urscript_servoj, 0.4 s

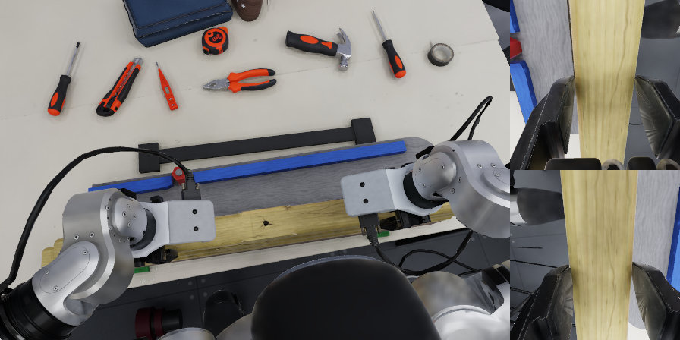R joints -134 -94 86 -51 70 72 58, 151 -145 179, 1 17 -99, 100 -5 0, 43. L joints -158 99 -120 -45 -44 54 -78, 168 159 180, 0 -15 -99, -100 5 -1, 43. Camera 86 52 682, 30 -6 -95, -19 -98 0
servoj([-2.3308, -1.6392, 1.4992, -0.8847, 1.2237, 1.2595, 1.0093]) # right
rq_move(124) # right
servoj([-2.7599, 1.7270, -2.0964, -0.7869, -0.7709, 0.9358, -1.3628]) # left
rq_move(124) # left

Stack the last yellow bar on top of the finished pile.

servoj([-2.3148, -1.6281, 1.5086, -0.8821, 1.2155, 1.2414, 1.0108]) # right
rq_move(255) # right
servoj([-2.7486, 1.7135, -2.1080, -0.7883, -0.7631, 0.9312, -1.3718]) # left
rq_move(255) # left
